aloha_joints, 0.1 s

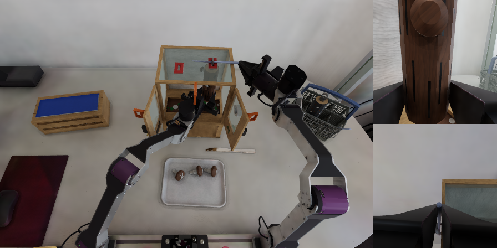R joints 0 105 82 24 -37 92, 542 -199 369, 81 58 0, 0 1 -100, 6. L joints -35 141 100 40 -2 -1, 561 -108 204, 84 -54 1, -54 -84 0, 51. Camera 5 1 848, 52 -1 -85, -1 -100 1
[-0.619, 2.462, 1.753, 0.699, -0.032, -0.019, 0.59, -0.004, 1.827, 1.429, 0.426, -0.653, 1.613, 0.07]

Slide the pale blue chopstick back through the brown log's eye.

[-0.619, 2.462, 1.754, 0.701, -0.032, -0.020, 0.89, -0.004, 1.827, 1.429, 0.426, -0.653, 1.613, 0.53]
